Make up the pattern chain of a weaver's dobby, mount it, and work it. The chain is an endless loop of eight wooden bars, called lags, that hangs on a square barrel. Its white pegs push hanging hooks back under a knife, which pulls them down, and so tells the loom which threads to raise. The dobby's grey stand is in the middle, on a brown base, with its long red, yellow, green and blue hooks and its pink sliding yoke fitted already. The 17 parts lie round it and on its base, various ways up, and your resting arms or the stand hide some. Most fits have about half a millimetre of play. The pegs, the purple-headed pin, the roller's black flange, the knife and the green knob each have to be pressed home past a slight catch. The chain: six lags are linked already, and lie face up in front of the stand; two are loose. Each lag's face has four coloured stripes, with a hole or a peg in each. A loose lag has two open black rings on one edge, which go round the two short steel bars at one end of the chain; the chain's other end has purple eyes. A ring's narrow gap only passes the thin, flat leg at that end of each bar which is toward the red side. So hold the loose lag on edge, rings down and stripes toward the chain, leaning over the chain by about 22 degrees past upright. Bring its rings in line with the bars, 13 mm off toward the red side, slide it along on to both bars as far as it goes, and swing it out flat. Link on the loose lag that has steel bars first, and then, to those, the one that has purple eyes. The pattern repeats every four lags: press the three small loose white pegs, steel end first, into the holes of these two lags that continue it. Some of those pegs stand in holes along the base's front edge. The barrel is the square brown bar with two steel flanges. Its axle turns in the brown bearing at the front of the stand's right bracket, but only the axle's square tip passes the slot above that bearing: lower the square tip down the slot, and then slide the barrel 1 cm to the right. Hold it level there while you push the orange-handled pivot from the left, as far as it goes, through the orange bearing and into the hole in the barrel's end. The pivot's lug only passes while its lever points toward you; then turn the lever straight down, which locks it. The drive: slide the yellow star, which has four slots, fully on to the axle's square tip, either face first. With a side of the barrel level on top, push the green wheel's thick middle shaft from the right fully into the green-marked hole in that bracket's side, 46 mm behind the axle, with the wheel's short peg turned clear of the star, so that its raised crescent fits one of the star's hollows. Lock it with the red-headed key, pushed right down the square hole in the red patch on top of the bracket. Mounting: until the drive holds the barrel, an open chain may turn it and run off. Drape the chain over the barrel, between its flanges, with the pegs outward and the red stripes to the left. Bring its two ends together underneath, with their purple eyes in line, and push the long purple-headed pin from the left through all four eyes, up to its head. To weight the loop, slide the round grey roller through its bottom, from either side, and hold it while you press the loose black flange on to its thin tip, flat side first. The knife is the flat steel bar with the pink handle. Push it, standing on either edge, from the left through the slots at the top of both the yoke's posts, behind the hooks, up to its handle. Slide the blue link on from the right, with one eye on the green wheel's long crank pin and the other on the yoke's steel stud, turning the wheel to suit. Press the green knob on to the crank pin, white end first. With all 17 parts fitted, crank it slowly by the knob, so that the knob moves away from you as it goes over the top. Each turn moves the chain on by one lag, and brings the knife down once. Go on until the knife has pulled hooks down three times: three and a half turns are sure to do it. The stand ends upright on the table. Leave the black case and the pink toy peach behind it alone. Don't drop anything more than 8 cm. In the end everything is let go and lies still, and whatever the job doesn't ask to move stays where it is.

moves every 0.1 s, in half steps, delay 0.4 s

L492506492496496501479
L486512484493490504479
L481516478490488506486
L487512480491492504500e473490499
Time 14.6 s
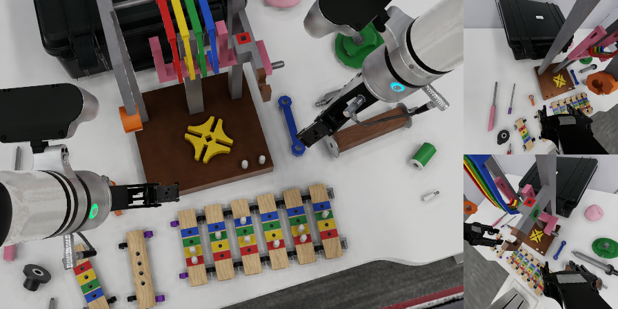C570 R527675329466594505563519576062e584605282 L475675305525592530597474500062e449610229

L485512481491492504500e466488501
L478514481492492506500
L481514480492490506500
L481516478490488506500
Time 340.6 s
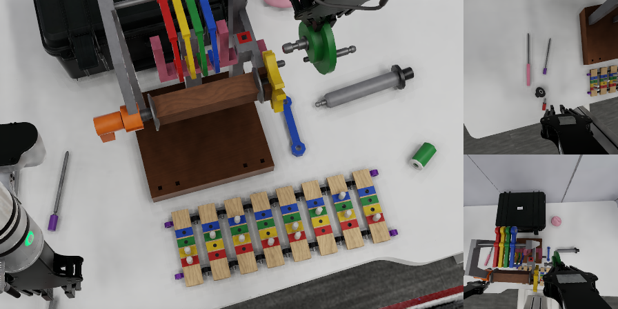C570 R523638342492599513594503533008e575570310 L449687278506598482599496511022e424582250

R495498505 L493504496499506502500
R493498502 L492504498
R491498502 L492504498499504502500
R493498502 L494504498501504502500
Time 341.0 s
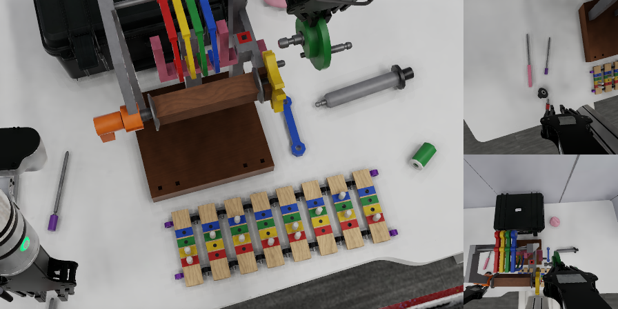C570 R522637343494599514595501530008e572568310 L447688278504598482600497505022e424582249

R493500502 L496504499501506502500
R493500502 L496504499
R493498502 L494504498500504500500
R493498502 L494504498500506500500
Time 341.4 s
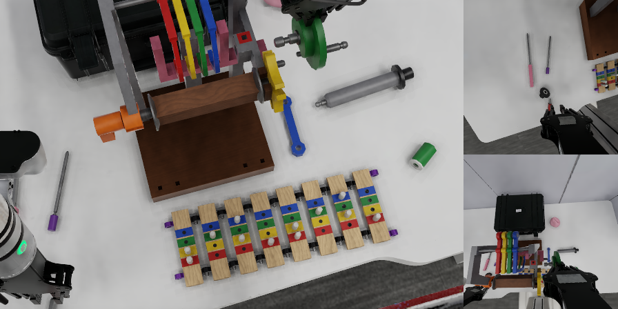C570 R521637343495599514596501529008e571568310 L445689277502598482600498502022e424582249

R493500502 L493504496
R494500500 L495504496499504502500
R494498500 L492504498
R493498502 L494504498499504502500
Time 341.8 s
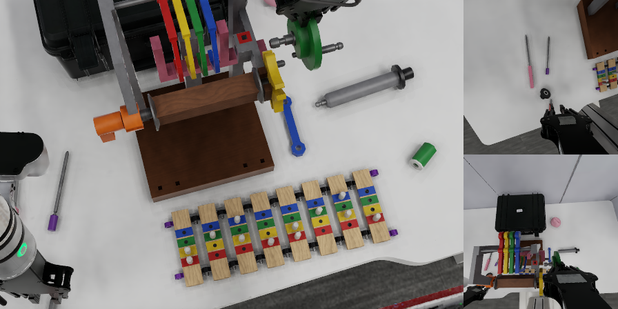C570 R520637343495599514596501529008e570568310 L445689277501598482600499498022e424583249

R493498502 L494504498501504502500
R497500503
hold
hold
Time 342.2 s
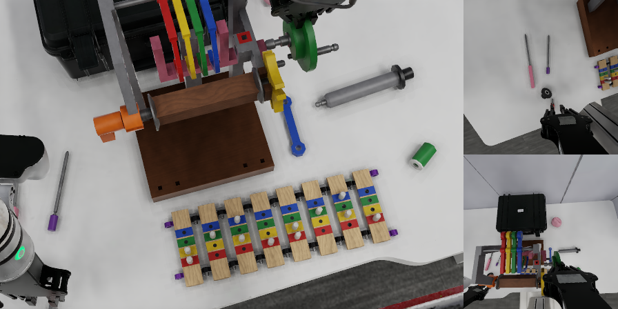C570 R519637342495599514596501529008e569568310 L444690276500598482600499496022e424583249

hold
hold
hold
hold
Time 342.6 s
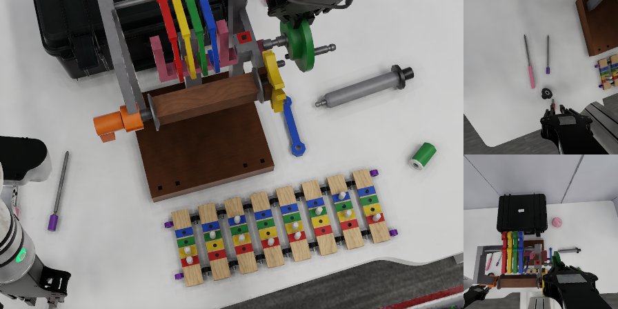C570 R518637342495599514596501529008e569568310 L443690276499598483600500494022e424583249

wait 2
R498500499
R496500499
R494498498
R492498498
R492498498
R492498498
R494498500
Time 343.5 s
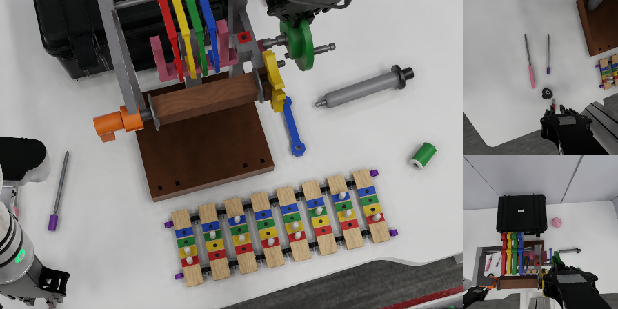C570 R518637342495599515596501529008e568568310 L443690276499598483600500494022e424583249

R496500499
R499500498
R499498498
R498498499
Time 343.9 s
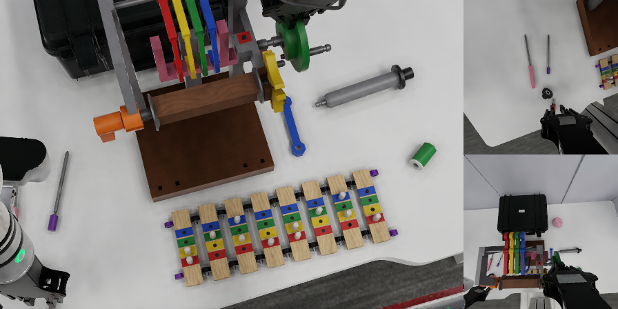C570 R517637342495599515596501529008e567567309 L443690276499598483600500494022e424583249

R498500501
R497500503
R496500501
R497500497
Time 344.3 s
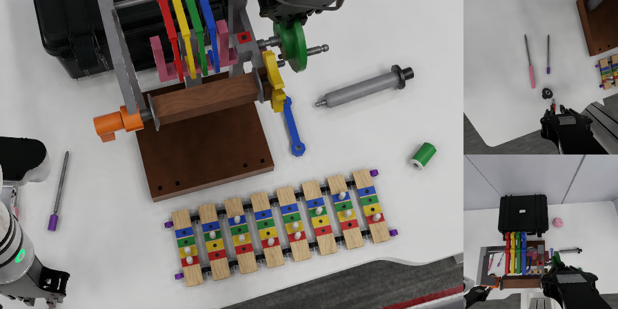C570 R516637342495599515596501529008e567567309 L443690276499598483600500494022e424583249

R497498495
R497498495
R497498497
hold
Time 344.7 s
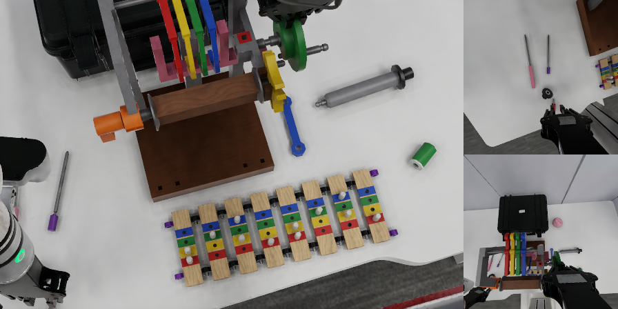C570 R516637342495599515596500529008e567567309 L443690276499598483600500494022e424583249

R496500501
R496500501
R496500499
R495502496
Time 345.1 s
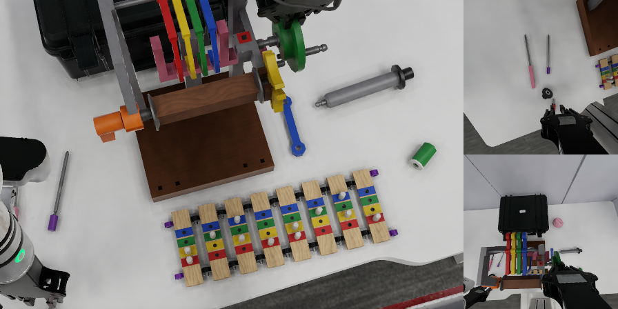C570 R516637342495599515596500529008e566567309 L443690276499598483600500494022e424583249

R493502496
R490500497
R488500497
R487500496
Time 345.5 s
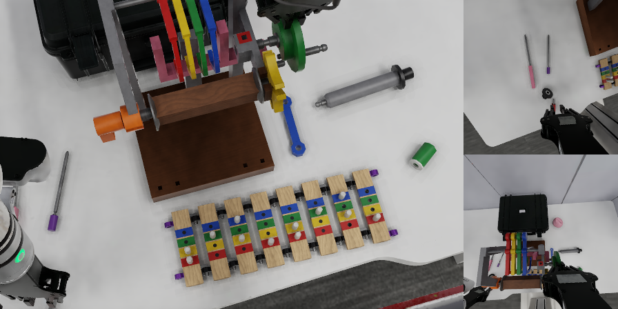C570 R516637342495599515596500529008e566567309 L443690276499598483600500494022e424583249

R485500496
R483500495
R500500500500500500493
hold
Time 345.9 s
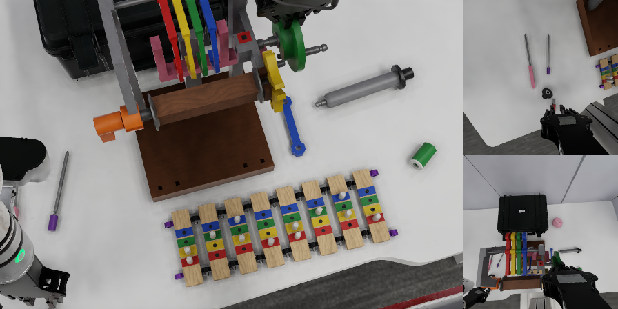C570 R516637342496599515596499528008e565567309 L443690276499598483600500494022e424583249

hold
hold
R500500500
R502500501
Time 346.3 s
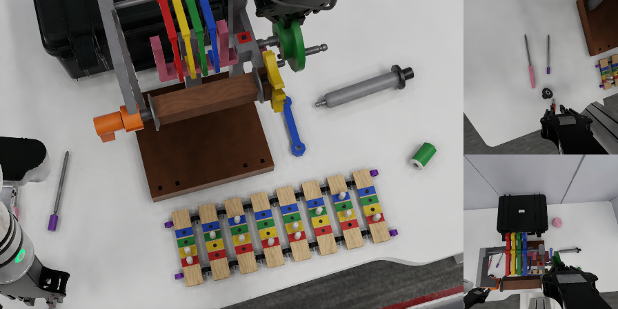C570 R516637342497599515596499528008e565567309 L443690276499598483600500494022e424583249

R504500501
R506500502499500502493
R508500502
R508500502
R504498501
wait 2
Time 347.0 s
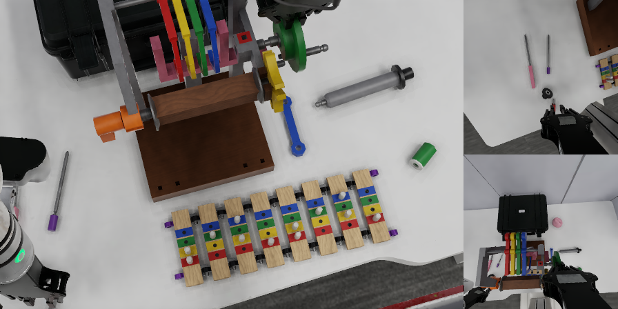C570 R516637342496599515596500528008e566567309 L443690276499598483600500494022e424583249

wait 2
R501498498
hold
R498500499
hold
R498502499
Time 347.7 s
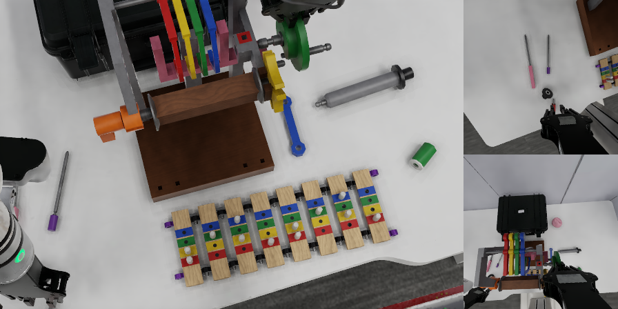C570 R517637342496599515596500528008e567567309 L443690276499598483600500494022e424583249

R497500497
R497498497
R496496499
R496496501
R495500503
R496502501
R496502499
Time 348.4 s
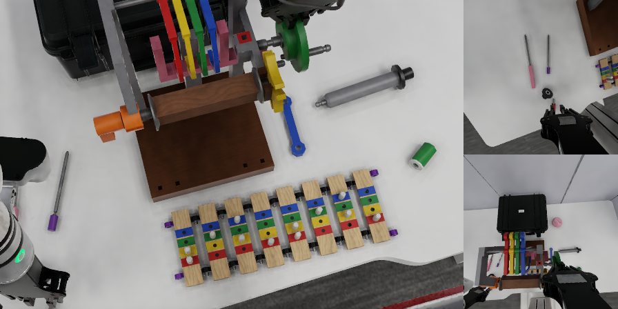C570 R517637342496599515596500528008e567567309 L443690276499598483600500494022e424583249

R497502497
R497500497
R499498496
R498498499
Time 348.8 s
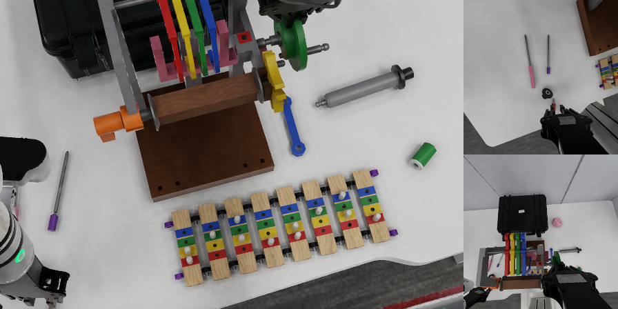C570 R516637342496599515596500528008e566567309 L443690276499598483600500494022e424583249

hold
R496500501
R495502503
R494502500
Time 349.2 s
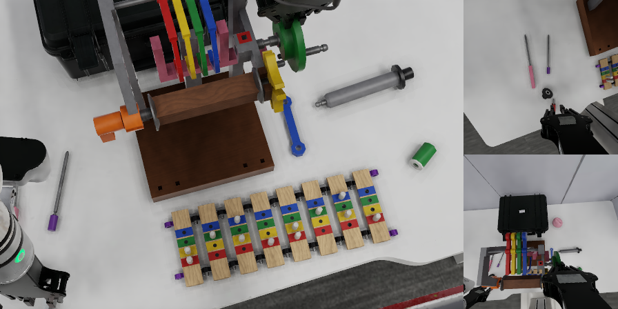C570 R516637342496599515596500528008e566567309 L443690276499598483600500494022e424583249

R492500498
R490500497
R488500497
R487500494
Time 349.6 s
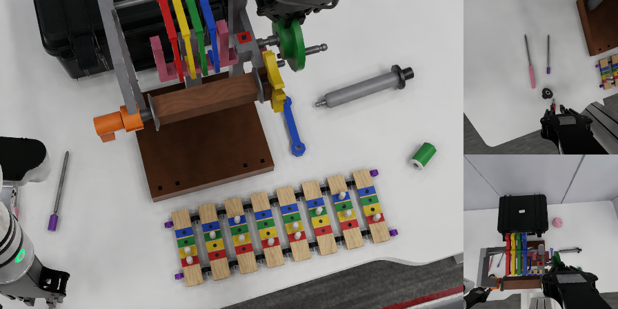C570 R516637342496599515596500528008e565567309 L443690276499598483600500494022e424583249

R487500494
R485500496
R485500496
R490500497
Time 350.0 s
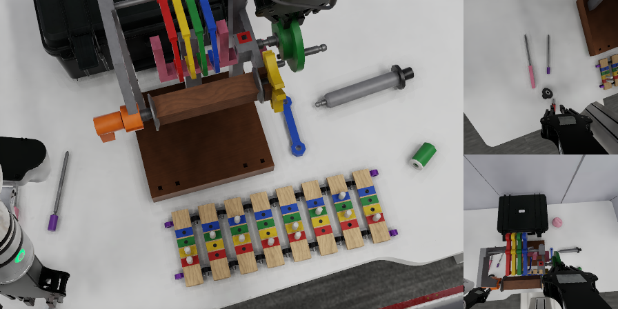C570 R515637342497599515596499528008e565567309 L443690276499598483600500494022e424583249

R492500498
R492500498
R492500498
R490500497
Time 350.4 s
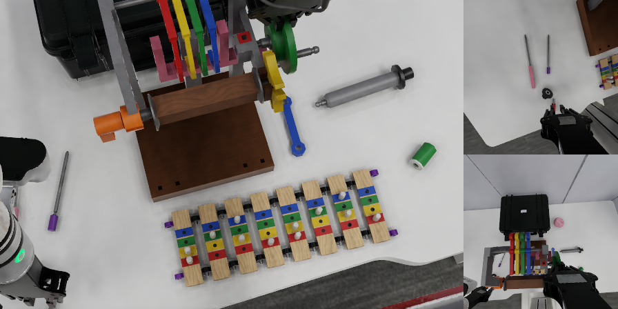C570 R513637341496599515596500528008e564566309 L443690276499598483600500494022e424583249

R492500498
R492500498
R492500498
R492500498
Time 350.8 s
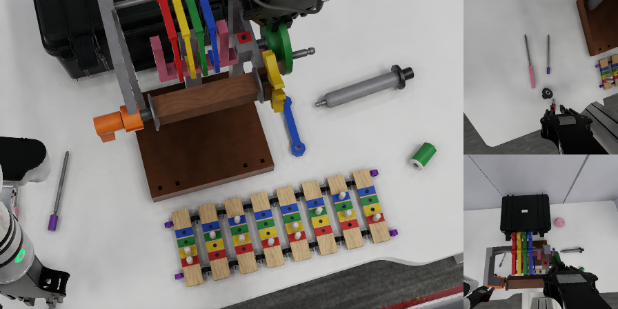C570 R512637341496599515596500528008e563566308 L443690276499598483600500494022e424583249

R492500498
R492500498
R492500498
R494500498
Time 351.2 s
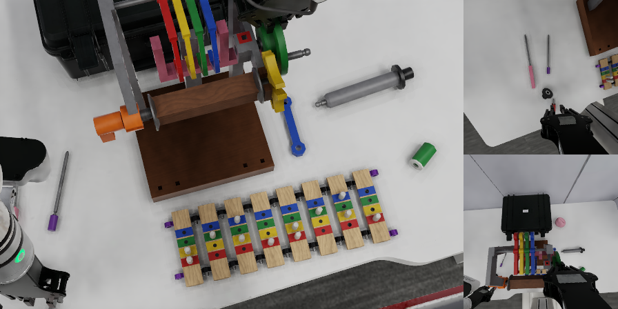C570 R511637341496599515596500528008e561566308 L443690276499598483600500494022e424583249

R497498497
R497500497
R496500499
R496500499
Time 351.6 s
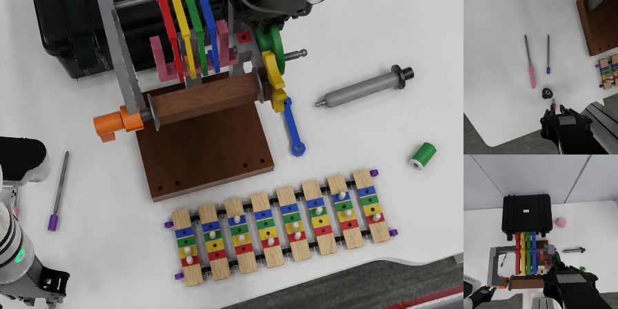C570 R510637340496599515596500528008e561566308 L443690276499598483600500494022e424583249

R496500499
R496500499
R496500499
R496500499
R496500499
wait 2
R500498500
R502498501
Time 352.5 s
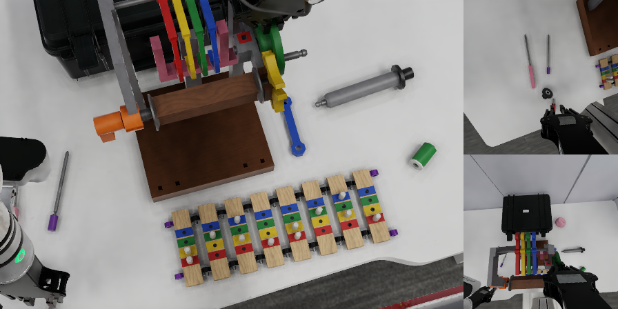C570 R510637340496599515596500528008e560566308 L443690276499598483600500494022e424583249

R502498501499500502514
R500500500500500500506
hold
R506500502
R506500502
R506500502
R506500502
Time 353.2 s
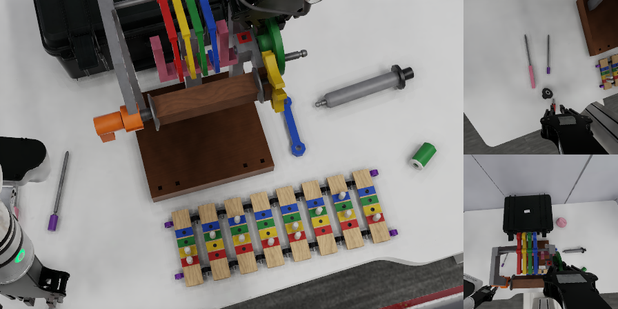C570 R510637340495599515596501528015e561566308 L443690276499598483600500494022e424583249

R506500502
R506500502
R507474498
R506446493
R500444479498502514500
R499458466497504526500
R507486467497506526500
R506502473497506524500
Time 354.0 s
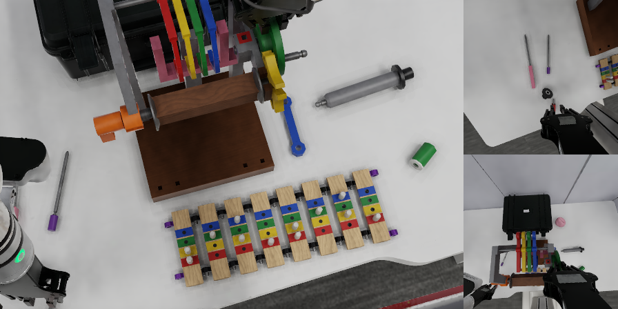C570 R510634339496599515596500528014e562565308 L443690276499598483600500494022e424583249

R504508472495506524500
R503506474495506524500
R502506471495506524500
R502506471495506524500
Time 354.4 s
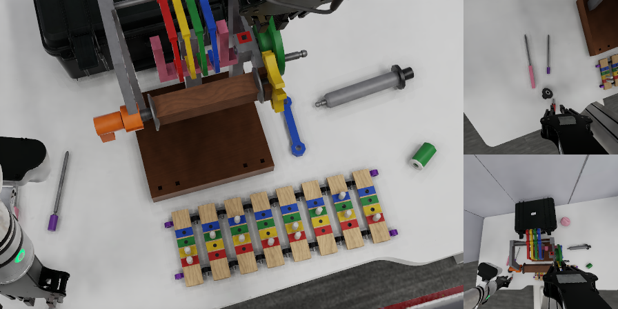C570 R509626333480597514595516526014e571568310 L443690276499598483600500494022e424583249

R500506471495504524500
R500506471495506524500
R500506471495506524500
R500508471495506524500
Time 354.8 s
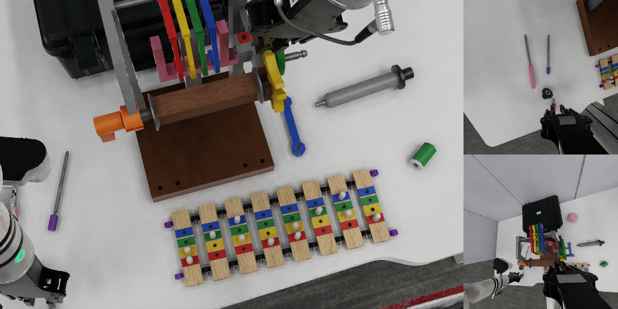C570 R509627328464593513592532523014e581578307 L443690276499598483600500494022e424583249

R500506471495506526500
R500506471495506524500
R502506484496504513500
R502504486497504512500
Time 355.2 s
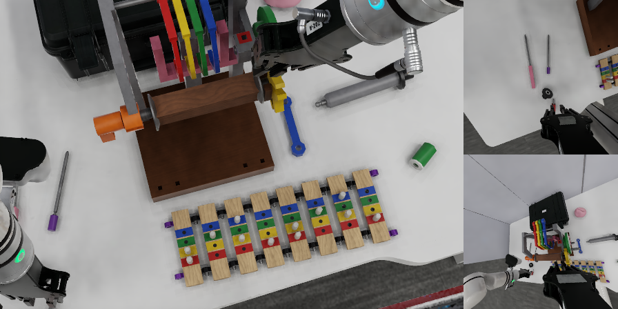C570 R508627322450586512586548519014e590587301 L443690276499598483600500494022e424583249

R499502483498504516500
R500504479497504518500
R501504482496504515500
R502504486497504512500
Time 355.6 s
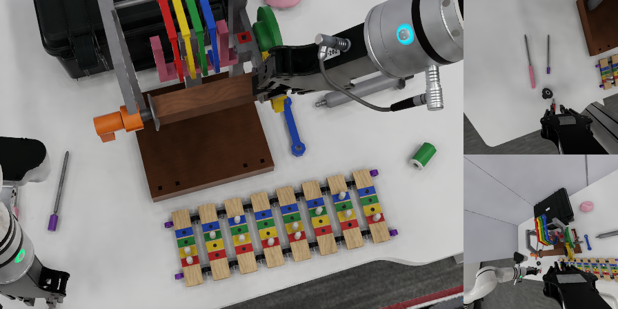C570 R508627318439578512579559516014e596595292 L443690276499598483600500494022e424583249

R500502485497504512500
R500502485497502512500
R500504485497502510500
R499504487497504510500
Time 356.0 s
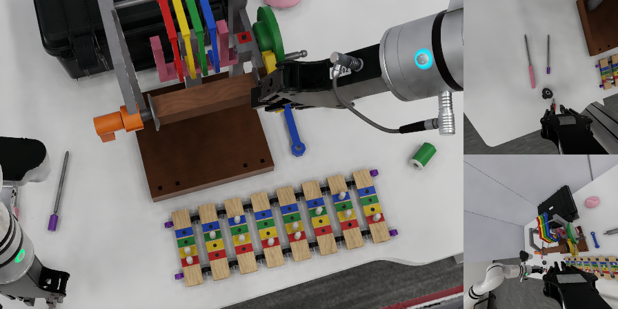C570 R507628314431571512572568514014e601600284 L443690276499598483600500494022e424583249

R499502489497504510500
R502502492498502508500
R501502490498502508500
R501502490498502508500
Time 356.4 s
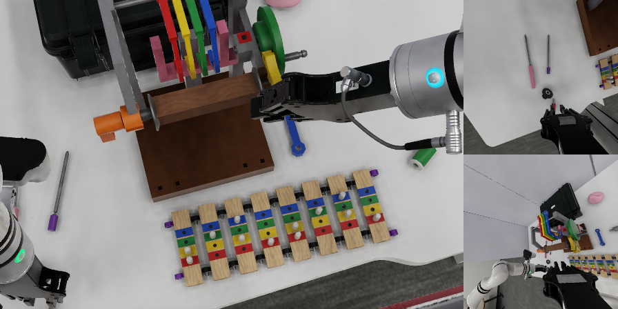C570 R507628312426566512567573513014e603603277 L443690276499598483600500494022e424583249

R500502492
R500502494499502504500
R500500494499502504500
R502502494498502506500
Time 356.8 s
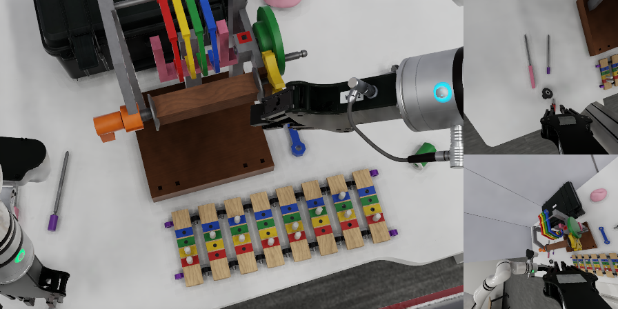C570 R507628310423562513563577511014e604606272 L443690276499598483600500494022e424583249

R500500494498502506500
R500502492496502505500e516498486
R500502494498502506500e518496486
R504504495
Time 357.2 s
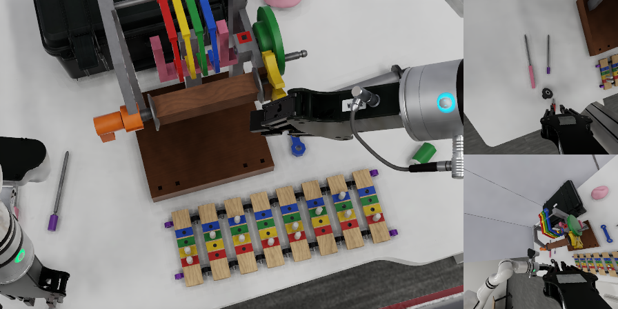C570 R506628309421560513561579511014e605607268 L443690276499598483600500494022e424583249

R504504495499502504500
R502500494498502506500
R502502494498502506500
R501502496
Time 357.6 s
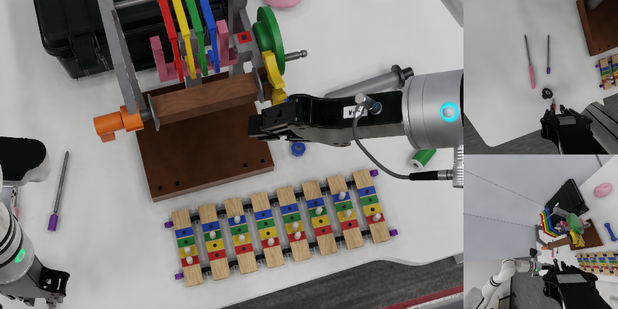C570 R506628308418556513558581510014e607607265 L443690276499598483600500494022e424583249

hold
hold
hold
R498502499e484508491
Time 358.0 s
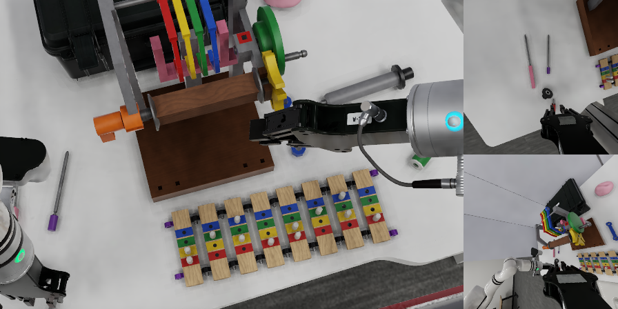C570 R506628307417554514555583510014e608607262 L443690276499598483600500494022e424583249

Re454522481
R498502499e446524478
R497502497e468512487
hold
hold
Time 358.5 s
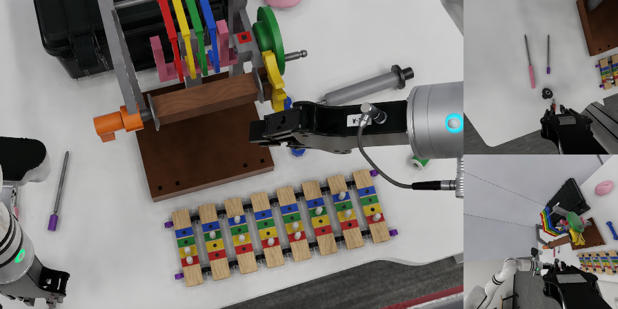C570 R506628307417554514555583510014e606608260 L443690276499598483600500494022e424583249

hold
hold
hold
hold
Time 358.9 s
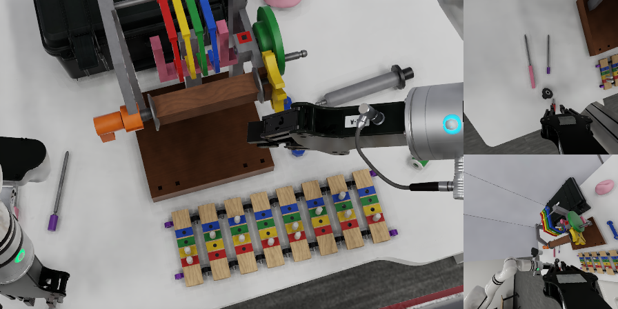C570 R506628306417554514555583509014e601611257 L443690276499598483600500494022e424583249

hold
R498508493498502499509 L500510500
R498516485496504501509 L502520501500502500500
R498518479495504503507e525494478 L503528497498504499500
R500520479495504503500e535490481 L503528497
R504520485 L502522499
R502518486496502501500 L502516499
R499520483495504503500 L501512498
R498520479495504503500e524490480 L501512498
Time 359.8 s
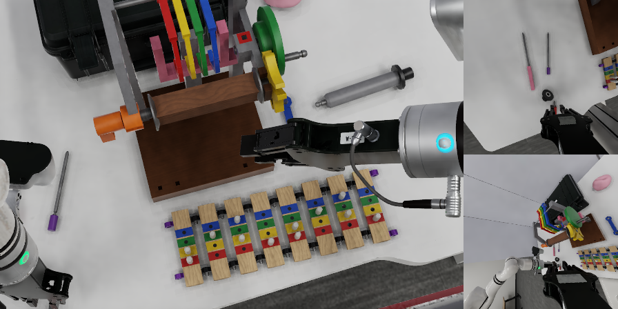C570 R505631303416553514554584506022e602610253 L443694276498598482600500493022e426585249

R498520479495504503500e529488485 L502512499
R503524482496504501500 L502512499501502498500
R501524482494504500500 L501512498
R501516488 L501508498
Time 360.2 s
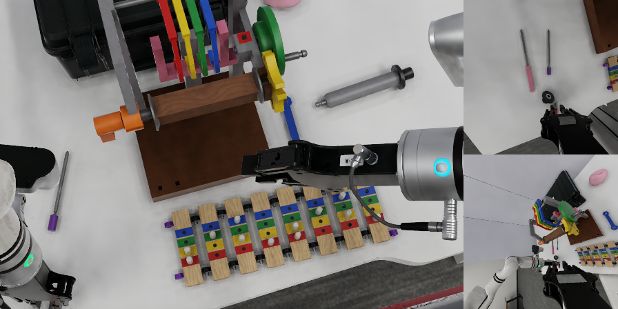C570 R505635300416553514553585502022e604610249 L443697276498598482600500493022e428586250

R499514487498502501500e517492490 L502506499500500500488
R499516483497504503500e520490487 L502508499500500500488
R502522480496504501500 L502508499500500500491
R502520484496504501500 L501506498
